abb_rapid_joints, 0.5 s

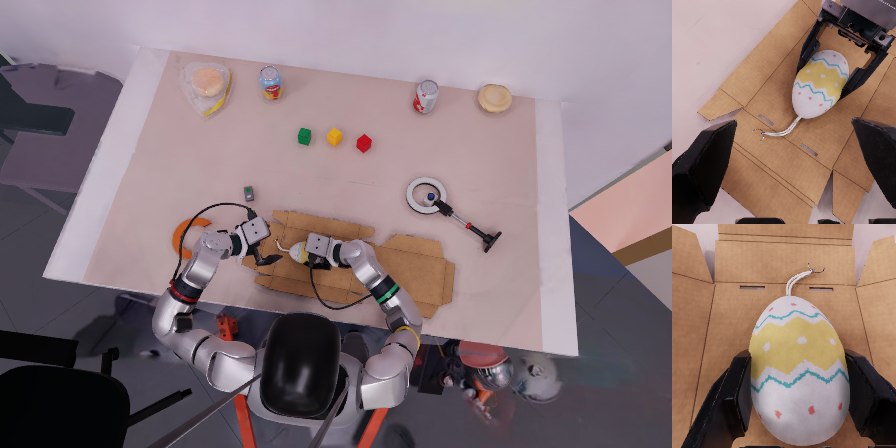R joints -52 -24 39 6 13 38 51, 308 51 27, 12 77 -63, 99 -10 7, 53. L joints -33 64 -7 -18 -36 56 -54, 305 136 103, 37 -65 -67, -86 -51 1, 84. Camera 2 -39 1057, 36 2 -93, 10 -99 2
T_ROB_R: MoveAbsJ [-51.9,-24.4,39.4,5.7,13.2,37.6,51.1], vmax, fine, tool0;
T_ROB_R: g_MoveTo 53.3;
T_ROB_L: MoveAbsJ [-33.0,63.8,-7.1,-17.6,-35.9,55.8,-53.6], vmax, fine, tool0;
T_ROB_L: g_MoveTo 83.8;

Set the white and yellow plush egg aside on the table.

T_ROB_R: MoveAbsJ [-55.3,-27.7,35.5,-4.1,16.3,49.4,52.5], vmax, fine, tool0;
T_ROB_R: g_MoveTo 46.7;
